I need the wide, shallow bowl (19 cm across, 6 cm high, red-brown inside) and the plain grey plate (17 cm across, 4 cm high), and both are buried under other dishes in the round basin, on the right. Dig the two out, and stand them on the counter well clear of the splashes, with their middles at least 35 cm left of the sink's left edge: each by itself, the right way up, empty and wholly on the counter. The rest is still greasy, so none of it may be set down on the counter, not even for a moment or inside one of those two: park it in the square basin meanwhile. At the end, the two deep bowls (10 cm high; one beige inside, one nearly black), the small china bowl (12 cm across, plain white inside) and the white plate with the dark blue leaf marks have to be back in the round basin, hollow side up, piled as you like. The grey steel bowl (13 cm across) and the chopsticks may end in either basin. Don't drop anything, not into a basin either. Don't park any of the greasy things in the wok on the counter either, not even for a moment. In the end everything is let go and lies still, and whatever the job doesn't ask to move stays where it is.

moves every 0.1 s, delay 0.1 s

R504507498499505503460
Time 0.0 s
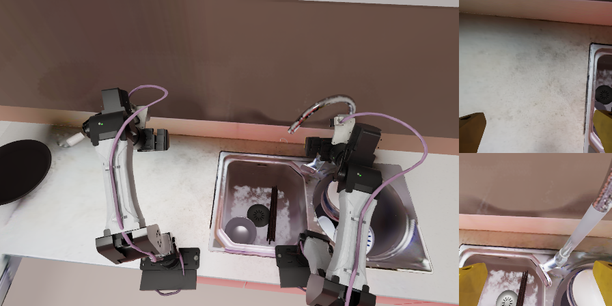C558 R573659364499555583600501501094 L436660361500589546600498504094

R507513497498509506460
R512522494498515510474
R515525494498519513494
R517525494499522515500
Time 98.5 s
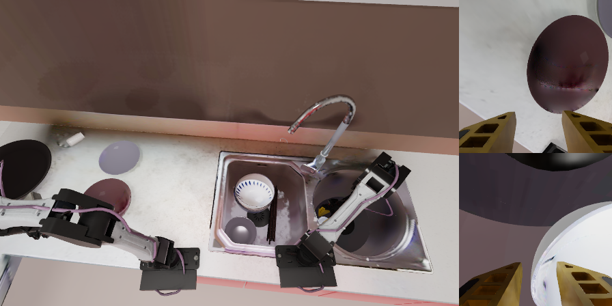C558 R599775339447583483524495403030 L367699315511591539561463570040

L496497501
L497500502
L497501502
L498501502
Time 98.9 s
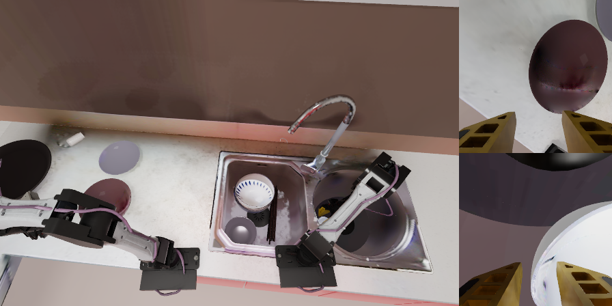C558 R599775339447583483524495403030 L367698315508592539562464570040

L499501502
hold
hold
hold
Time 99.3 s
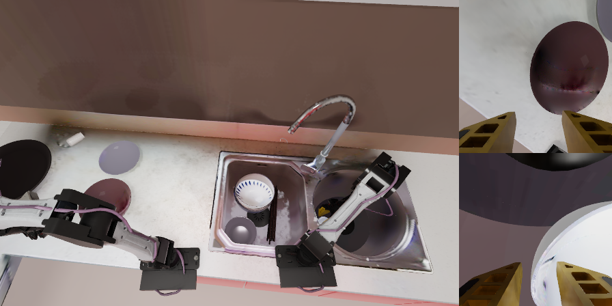C558 R599775339447583483524495403030 L366698315507592539562465570040

R500500500500500500470
R501500500500500499470
R501500500500500499488
hold
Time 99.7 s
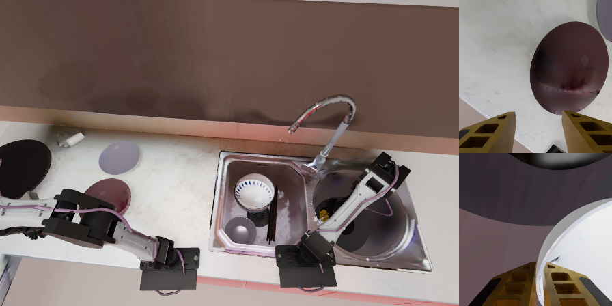C558 R598775340447583483524495403004 L366698315507592539562465571040

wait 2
R503491500
R505482500
R509475501501497498496
R514467501502494496496
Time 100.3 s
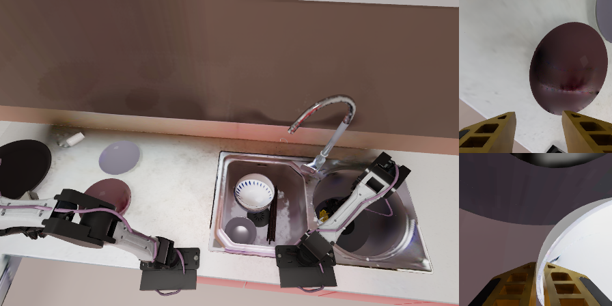C558 R599774339448583483524495403005 L366698315507592540561465571040

R517465500502489494496
R518466498503485493496
R518472497503480492496
R518477497503477490496
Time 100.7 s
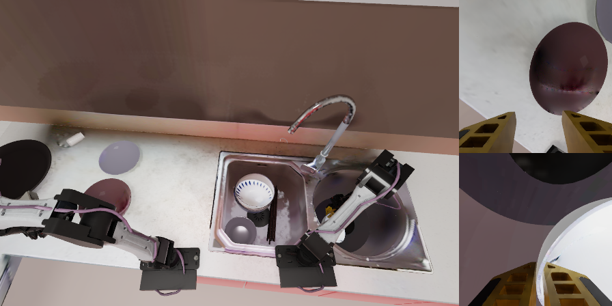C558 R605767342457589483532498405004 L366698315507592540561465571040

R519482497503475489496
R521485499503475488496
R526489502505475486496
R529491504506474485496
